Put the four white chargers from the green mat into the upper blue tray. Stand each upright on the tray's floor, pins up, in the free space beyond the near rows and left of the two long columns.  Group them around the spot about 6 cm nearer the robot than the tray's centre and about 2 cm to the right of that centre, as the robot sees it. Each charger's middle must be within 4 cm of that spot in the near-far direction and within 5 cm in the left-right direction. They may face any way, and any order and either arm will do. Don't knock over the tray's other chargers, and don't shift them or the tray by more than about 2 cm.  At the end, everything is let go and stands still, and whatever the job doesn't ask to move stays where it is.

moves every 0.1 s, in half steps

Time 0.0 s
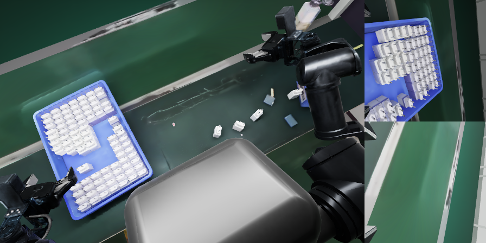C572 R561659376440559554567501574107e607643267 L403661266486561578598498518107e454649164

R515504495502510501460
R528508487503520503460
R545518476509538510460
R557520469515554512460
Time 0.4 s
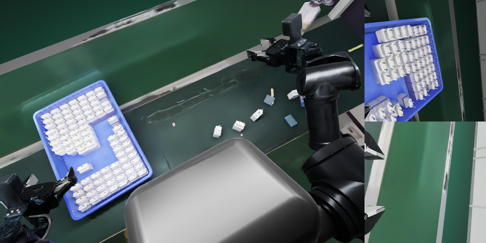C572 R566659375448555565578499563067e603646261 L403661266486561578598498518107e454649164

R558526463520562516470
R554520466526562516481
R546524467525560513494e410516390
R542522470522558510500e477492403
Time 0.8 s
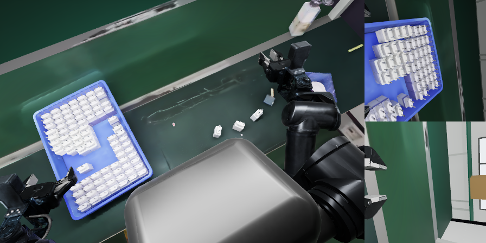C572 R579662370484533593598500517037e583654237 L403661266486561578598498518107e454649164

R539524469516552503500
R537530467511550500500
R534526470506554500500e513490471
R533526472500558500500e506496494
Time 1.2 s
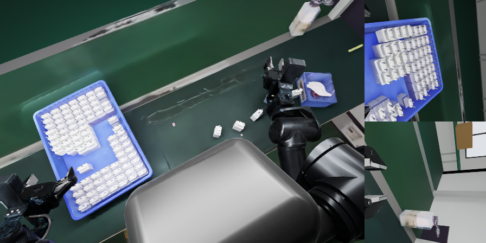C572 R589666364524526594597500475037e583652228 L403661266486561578598498518107e454649164

R535522474493560502500
R533520478489560507500
R535516480485562514500e476518557
R538516482481562519500e477518572
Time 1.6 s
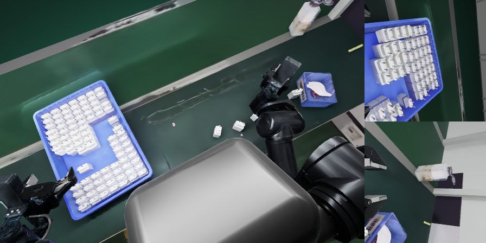C572 R598671357561538570575500434037e579654235 L403661266486561578598498518107e454649164

R542512483481560523500
R545514482482562526500
R545522480487560525500e471506575
R547528483492556523500e477502566
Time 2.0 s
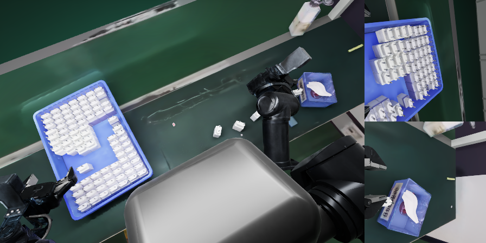C572 R608676351576556533540500409037e573657249 L403661266486561578598498518107e454649164

R536530487495542513500
R521530495499528508500
R505520498499514504500
R503506499
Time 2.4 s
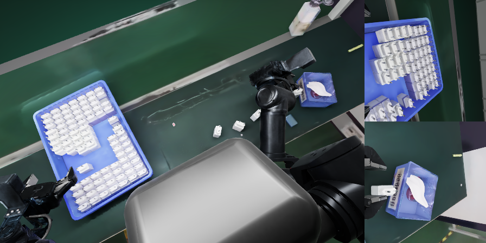C572 R611681350577560519524500403037e570656254 L403661266486561578598498518107e454649164

hold
hold
hold
R517512495
R533524490500498500500
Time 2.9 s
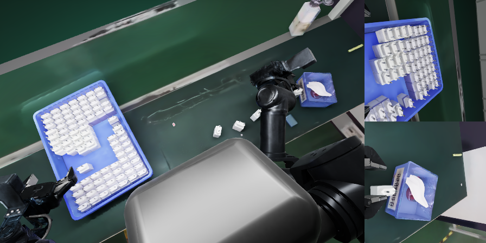C572 R613682350577560520524500403037e571656254 L403661266486561578598498518107e454649164

R553544487500496500500
R564558487498494499500e555496475
R553562489e554494485
R540554495
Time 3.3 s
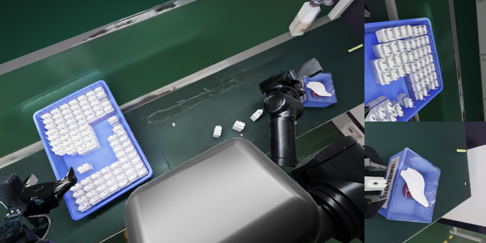C572 R623693349577561522527500404037e578656251 L403661266486561578598498518107e454649164

R518542502
R512528502
R506510502e523496500
Re522496499
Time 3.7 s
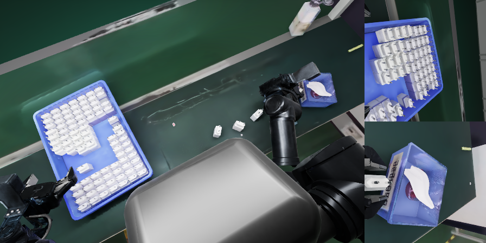C572 R625697349576561521527500404037e580655252 L403661266486561578598498518107e454649164

hold
hold
hold
hold
R500502500500500500470 L493500495
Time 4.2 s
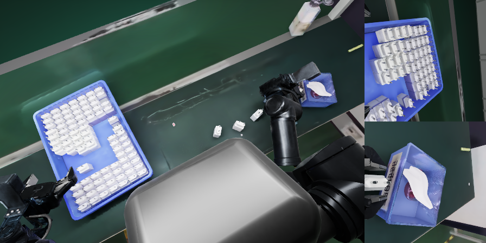C572 R625697349577560521527500404032e582655252 L403661266486561578598498518107e453649164

R500502500500500500470 L484498490
R500500500500500500480 L470498483
R500500500500500500493e524494498 L459496477
R500500500500500500493e528494499 L444496467
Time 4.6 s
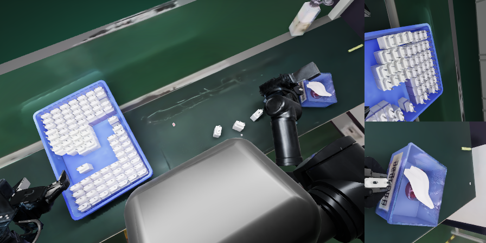C572 R625697349577561521527500404014e583655252 L397660262487561579598498518107e451647162

R502500501501498498493 L435494462
R500482500 L435496462
R500464500 L440496466e471480479
R492424499500492500490 L451496470e477482481
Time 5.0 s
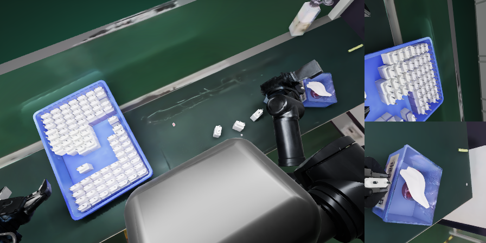C572 R625692349576561522528499404014e586654250 L386659256487560579598498518107e446645159

R482396496500482500490 L457496472
R455388488503472497490 L472498484
R428398477503464497490 L481500489
R395428467503458499490 L489500494
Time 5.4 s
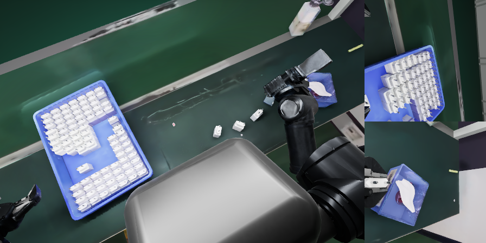C572 R614672346571559538547500412014e592652243 L381658253486561578598499518107e444643158

R382446462501456496490 L495500496
R367476457501450496490
R365488456501448496490
R362504451501444496490
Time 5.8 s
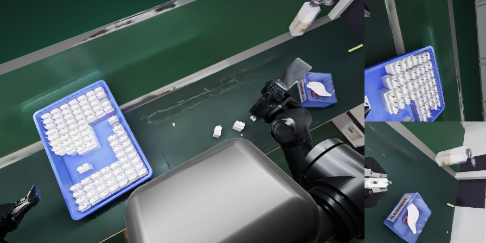C572 R592665340559556559571501429014e595649232 L381658253486561578598499518107e444643158

R362508453503442497490e539466444
R360514446503440497490e548460453
R360514446503438497490
R358516446503436497490
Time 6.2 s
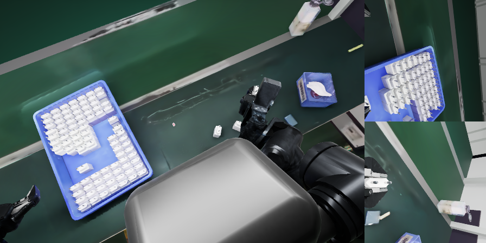C572 R562664332527548583595500469014e605642224 L381658253486561578598499518107e444643158

R360514446503434499490
R361514444502432501490
R363512443502432501490
R363512443499432502490
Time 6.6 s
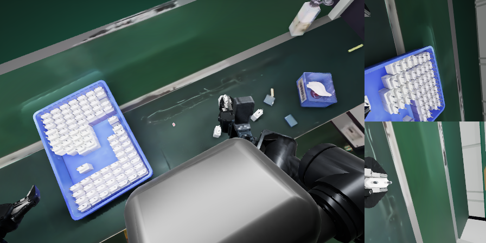C572 R535666323486545588599500516014e614637230 L381658253486561578598499518107e444643158

R362510445497432501490
R364506448496434499490
R366504448496434499490e490520581
R364500452496434499490e473528588
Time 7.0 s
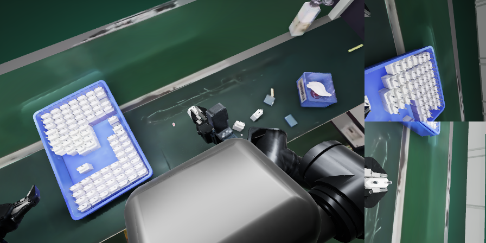C572 R511667314452547574584499555014e615639243 L381658253486561578598499518107e444643158

R366502453492436497490
R365498455493436495490
R367494457496438494490
R365494456498440495490
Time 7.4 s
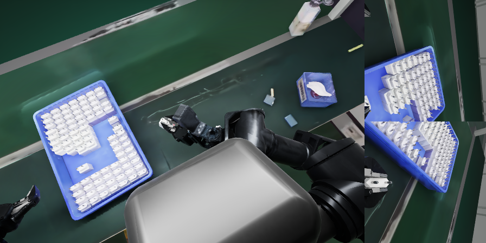C572 R481669303426554539547500588014e600646265 L381658253486561578598499518107e444643158

R365494456498440495490
R365496455498442493490
R367494455500446494490e376490592
R368496453499448496490e375480579
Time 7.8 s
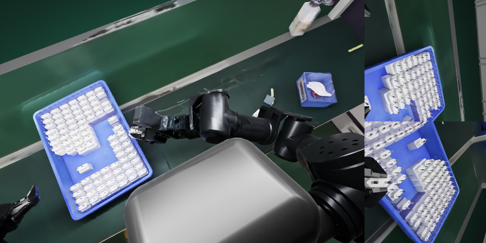C572 R455668295419558507508500600014e577646284 L381658253486561578598499518107e444643158

R369500451499450496490
R370502454501456496490
R370502454503458497490
R380506455503464499490
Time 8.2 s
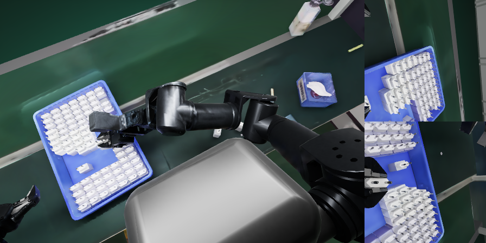C572 R429668285422560482477500597014e552639295 L381658253486561578598499518107e444643158

R391508461503470499490
R423510471501480498490
R449508482501488498490
R481512493
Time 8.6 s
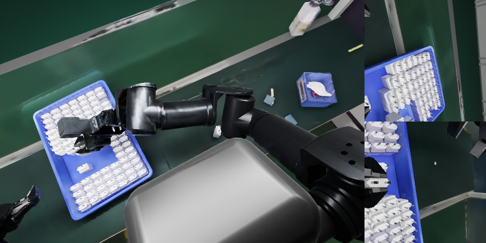C572 R414667281425560472465499594014e537632296 L381658253486561578598499518107e444643158

R499512496e497490508
R507514498e507496509
R508514503
R506514502
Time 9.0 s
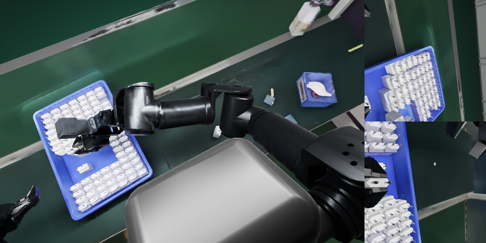C572 R413667280425560472464499593014e536631296 L381658253486561578598499518107e444643158

R506514500
R504510499
R504506499
R503504499
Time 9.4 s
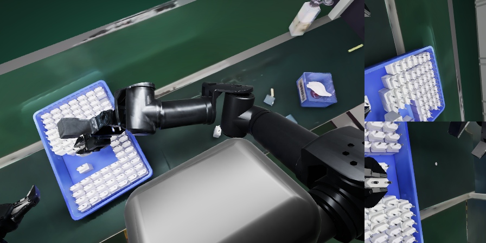C572 R414668280425561472465500594014e537631296 L381658253486561578598499518107e444643158

hold
hold
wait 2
R500518500
R500536500
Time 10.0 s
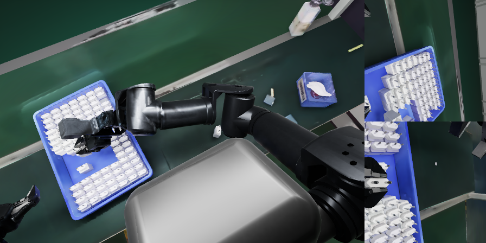C572 R414670280425560472465499594014e537631296 L381658253486561578598499518107e444643158

R502562501
R503572499
R503572497
R502562494
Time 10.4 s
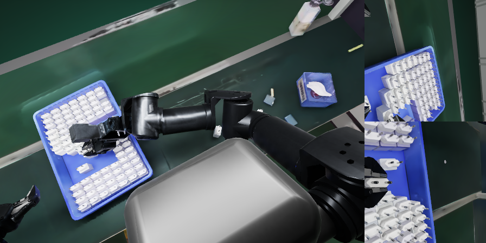C572 R414683281425560472465499594014e537634293 L381658253486561578598499518107e444643158

R501548496e495502496
R501540496e496498499
R501528504
R499518504
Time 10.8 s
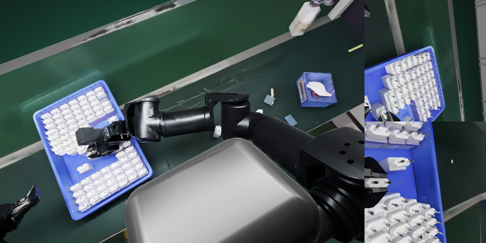C572 R414690280425560472465500594014e537635292 L381658253486561578598499518107e444643158

R498508499
hold
hold
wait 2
R500504500
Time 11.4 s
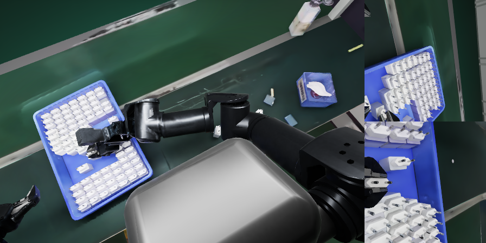C572 R414691280425560472465500594014e536635292 L381658253486561578598499518107e444643158

R500508500
R500508500
hold
hold
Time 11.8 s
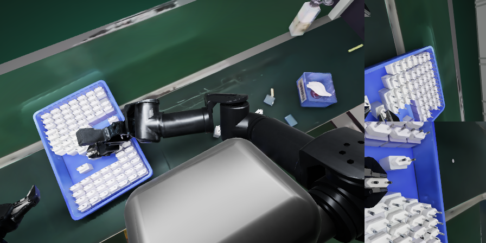C572 R414692280425560472465500594014e536635291 L381658253486561578598499518107e444643158

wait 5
R502502501500502500514
R502502501500502500507
R502502501500500500505
hold
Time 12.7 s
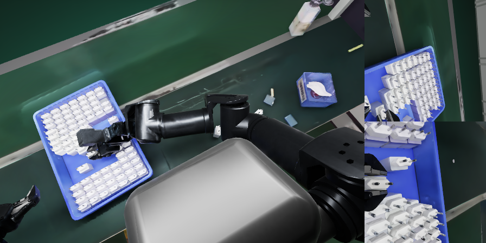C572 R414692280425560472465500594021e536635291 L381658253486561578598499518107e444643158

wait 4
R500478500
R500458500
R507426505
R516410508
